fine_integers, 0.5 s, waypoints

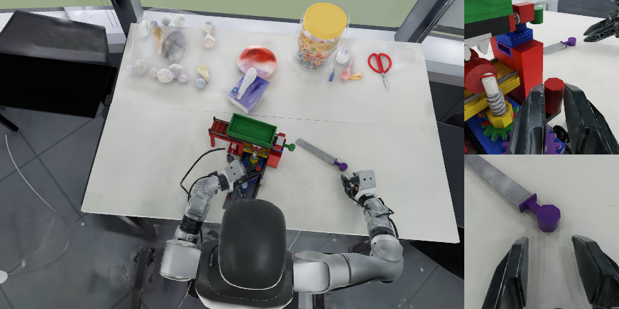R 325 -330 31, 82 23 -52, 28 -96 3, 35. L 293 -25 96, 49 -86 -17, -87 -49 0, 14. Camera -41 37 993, 39 2 -92, 9 -100 2
32452,-33022,3067,-26139,-3941,-14715,3525,29270,-2510,9611,17329,-10127,14636,1386

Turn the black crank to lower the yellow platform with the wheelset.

32427,-33048,3067,-26151,-3947,-14707,3528,28239,-1748,9618,17359,-10204,14666,0
